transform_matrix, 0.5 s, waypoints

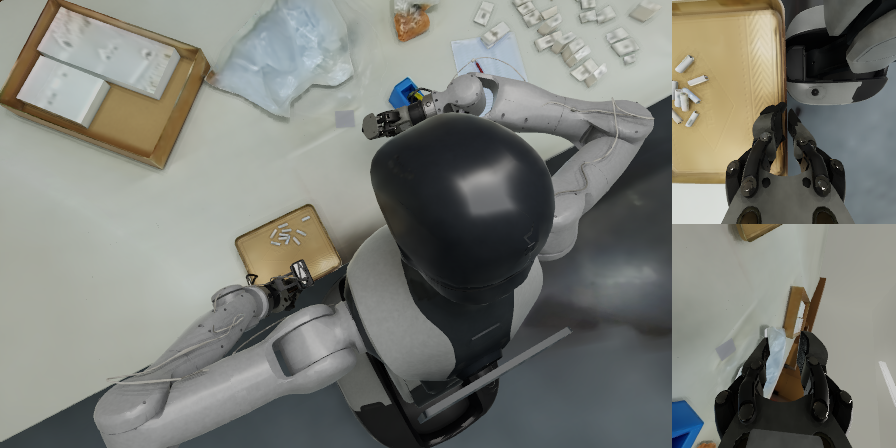R 381 -96 217, 26 87 -41, 12 40 91, 39. L 130 249 59, -3 -53 -84, -100 3 2, 2. Camera 53 172 1200, 16 -9 -98, -47 -88 0
right matrix: -0.958 0.123 0.258 0.381 0.286 0.396 0.872 -0.096 0.004 0.910 -0.415 0.217; gripper: 0.039
left matrix: -0.009 -0.999 -0.034 0.130 -0.845 0.026 -0.534 0.249 0.535 0.024 -0.845 0.059; gripper: 0.002

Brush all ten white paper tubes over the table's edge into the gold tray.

right matrix: -0.898 0.194 0.395 0.423 0.440 0.395 0.806 -0.186 0.001 0.898 -0.440 0.238; gripper: 0.040
left matrix: -0.049 -0.998 -0.030 0.198 -0.835 0.057 -0.547 0.121 0.548 -0.002 -0.837 0.060; gripper: 0.000
